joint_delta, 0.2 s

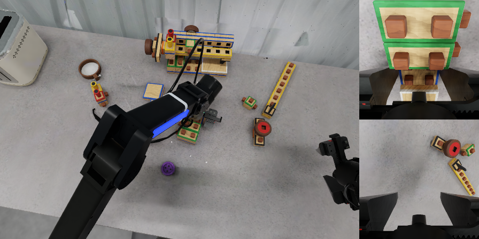R joints -26 74 46 -38 -11 45, 273 -350 183, 42 1 -91, 85 36 39, 70. L joints -34 146 110 -39 -6 -19, 443 -29 16, 22 -5 -97, 25 97 0, 63. Camera 134 1 757, 37 3 -93, 8 -100 0

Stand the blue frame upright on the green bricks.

R500500500500500500499 L499501498507505503459
